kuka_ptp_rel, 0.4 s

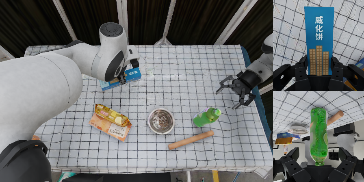R joints -38 56 21 -67 8 61 -18, 495 -379 158, -66 61 -43, -68 -73 0, 85. L joints -12 18 -2 -122 1 139 4, 560 115 138, 0 1 -100, -89 -45 0, 46. Camera 223 2 852, 36 3 -93, 12 -99 1

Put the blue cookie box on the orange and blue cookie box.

L: PTP_REL {A1 0.13, A2 -0.76, A3 -0.17, A4 -0.51, A5 0.01, A6 -0.27, A7 -0.07}
L: GRIP(45.3)
